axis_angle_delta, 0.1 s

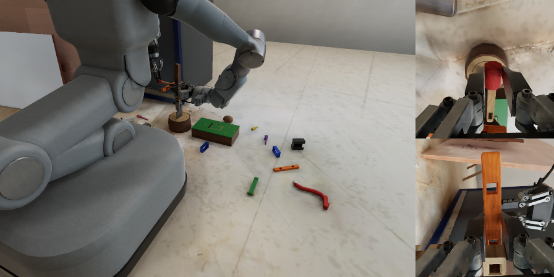R 381 32 261, 12 99 0, 0 0 100, 17. L 430 137 263, -4 -13 -99, 100 -4 -4, 18. Camera -670 -640 755, 76 33 -56, 40 -92 0

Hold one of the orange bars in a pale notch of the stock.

right position: 0.1 -0.2 -0.1; rotation: -0.75 0.33 -0.57 0.2; gripper: 0.0
left position: -0.2 -0.8 0.1; rotation: -0.61 0.74 -0.28 0.3; gripper: 0.0
